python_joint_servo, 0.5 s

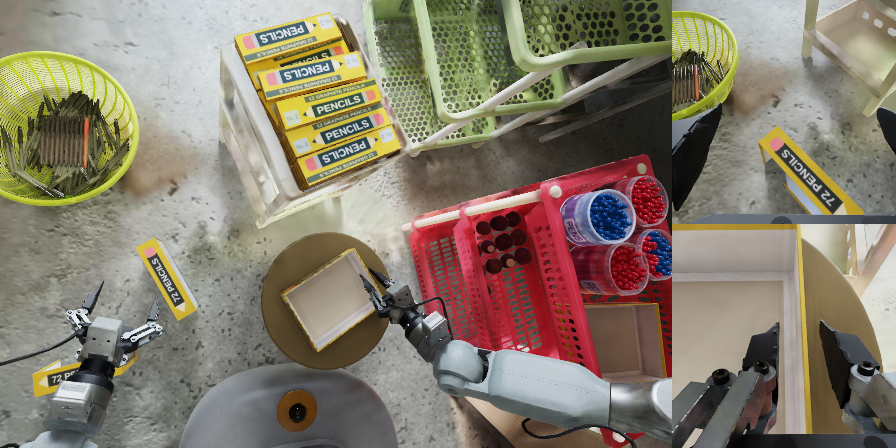R joints -140 -33 57 123 87 13 31, 425 -161 328, 64 36 -68, 50 -87 0, 25. L joints 101 -45 -56 -126 -47 34 6, 417 341 411, 79 -20 -58, -25 -97 -2, 92. Camera 442 191 1253, 11 -29 -95, -3 -96 28
right.servo_j([-2.437, -0.570, 1.002, 2.140, 1.518, 0.229, 0.543])
right.gripper.move(0.025)
left.servo_j([1.768, -0.781, -0.977, -2.196, -0.813, 0.587, 0.098])
left.gripper.move(0.092)

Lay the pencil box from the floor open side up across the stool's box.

right.servo_j([-2.292, -0.453, 0.944, 2.241, 1.499, 0.127, 0.526])
right.gripper.move(0.033)
